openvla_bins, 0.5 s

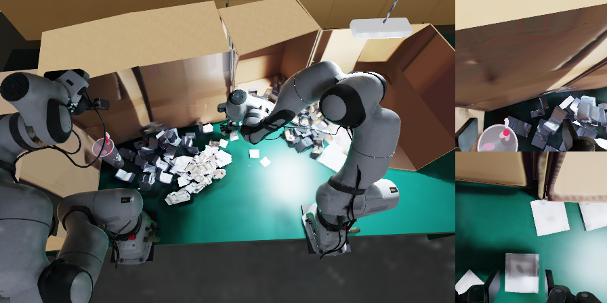R 32 -93 1297, -2 31 95, 96 -27 11, 52. L -479 -155 932, 1 -3 100, 100 -9 -1, 89. Camera 1156, -1 -44 -90

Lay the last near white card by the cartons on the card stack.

128 129 131 128 128 128 147 128 128 128 128 128 128 254
